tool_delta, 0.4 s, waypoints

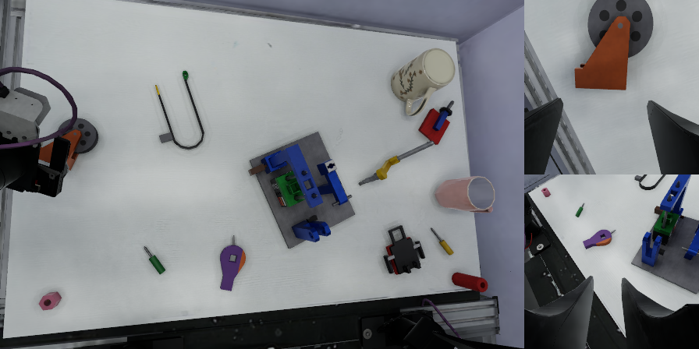R 360 395 -193, -83 25 50, 55 17 82, 26. L -259 613 93, 15 83 53, 95 3 -32, 81. Camera 700, 23 97 12, 97 -23 0

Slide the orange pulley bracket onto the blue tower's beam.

R512494496503504497501 L491496502495497501501
